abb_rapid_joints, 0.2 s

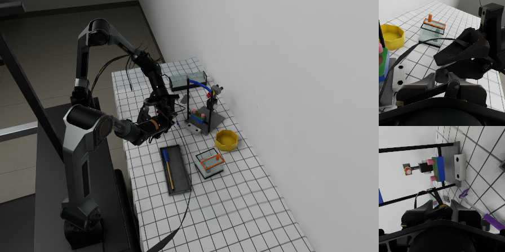R joints 49 108 -47 16 -36 -93, 346 46 104, 71 59 -39, -39 -12 -91, 33. L joints -12 110 -55 -82 59 -65, 342 73 100, 14 -86 -49, -92 -30 26, 21. Camera 199 -694 836, 20 67 -72, 96 -28 0
T_ROB_R: MoveAbsJ [49.1,107.7,-46.9,15.6,-36.1,-92.5], vmax, fine, tool0;
T_ROB_R: g_MoveTo 33.4;
T_ROB_L: MoveAbsJ [-11.7,110.0,-55.2,-81.8,58.6,-65.0], vmax, fine, tool0;
T_ROB_L: g_MoveTo 20.8;

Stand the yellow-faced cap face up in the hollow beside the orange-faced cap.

T_ROB_R: MoveAbsJ [49.1,107.7,-47.0,16.4,-35.5,-93.1], vmax, fine, tool0;
T_ROB_R: g_MoveTo 34.5;
T_ROB_L: g_MoveTo 0.0;
